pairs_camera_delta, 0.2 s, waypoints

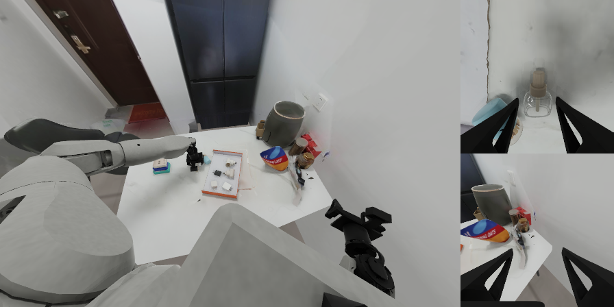R 437 202 475, 48 -45 75, 86 42 -30, 89. L -233 77 909, -1 61 79, -99 11 -10, 63. Base. Head 31 55. Camera 811, 2 -58 -81

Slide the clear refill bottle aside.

R: position x=+0 y=-1 z=+0 rotation rx=+0.0 ry=-0.1 rz=-0.1 | L: position x=-2 y=+0 z=+2 rotation rx=+0.1 ry=-0.1 rz=+0.0 grip=-5 | base forward=+0 left=+0 turn_left=+0.0 | head pan=+0.0 tilt=+0.1
